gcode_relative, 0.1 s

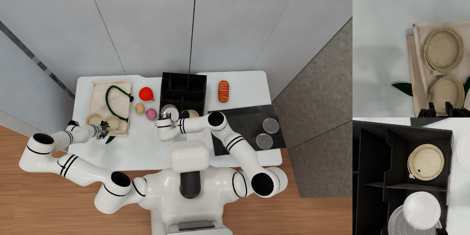R 362 74 120, 40 -1 -92, -92 5 -40, 3. L 332 404 120, 34 -7 -94, 92 -19 34, 23. Camera -40 37 1278, 34 0 -94, -4 -100 -1

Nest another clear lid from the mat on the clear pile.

T1 G91 G1 X6.3 Y-2.3 Z-12.1 A0.2 B0.5 C0.3 S0.0
T2 G91 G1 X0.0 Y0.0 Z0.0 A0.0 B0.0 C0.0 S23.1
